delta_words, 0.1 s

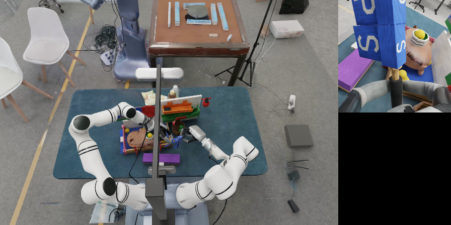R 78 1133 512, -87 48 -11, -31 -36 88, 15, tips 3 100 116, -12 115 149, -15 79 83, -30 81 74, -49 81 77. L 7 992 422, 78 9 -62, 28 83 48, 43, tips 6 88 128, 26 126 147, 27 71 84, 38 80 72, 51 86 60. Camera 1290, 0 85 52, 100 0 0

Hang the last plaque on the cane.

R right 0 tipaway 0 close 15i500499500r500500500l500500500 L right 2 down 6 away 4 tipaway 0 close 43t500500500i500500500m500500500r500500500
